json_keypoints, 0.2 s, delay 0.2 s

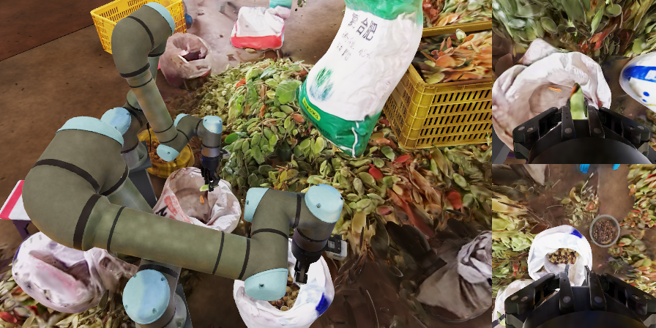R 390 -437 532, -7 -8 -99, -55 -83 10, 35. L 287 121 256, -19 -26 -95, 25 -95 21, 30. Camera 135 -687 1368, 24 60 -76, 93 -36 1
{"right": {"points": [399.0, -428.0, 651.4, 405.5, -414.8, 529.2, 375.3, -460.0, 534.9]}, "left": {"points": [309.9, 152.6, 369.9, 293.0, 97.8, 261.6, 280.6, 144.8, 251.2]}}

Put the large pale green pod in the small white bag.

{"right": {"points": [398.9, -428.0, 651.4, 405.3, -415.0, 529.2, 375.5, -459.8, 534.9]}, "left": {"points": [265.2, 151.3, 357.2, 238.5, 100.7, 248.9, 233.5, 147.8, 239.0]}}
